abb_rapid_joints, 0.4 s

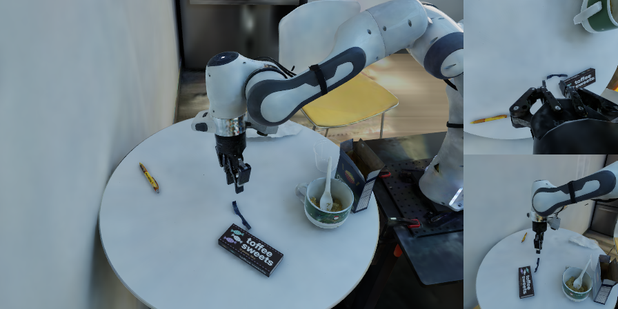R joints 1 31 -1 -82 13 110 -25, 692 49 87, -6 19 -98, -32 93 20, 41. Camera 847 787 922, -14 -71 -69, -98 18 1
MoveAbsJ [1.3,31.0,-1.4,-82.5,13.3,110.4,-25.5], vmax, fine, tool0;
g_MoveTo 40.8;

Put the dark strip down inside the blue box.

MoveAbsJ [1.4,33.4,-1.2,-81.5,13.7,111.2,-25.0], vmax, fine, tool0;
g_MoveTo 40.0;
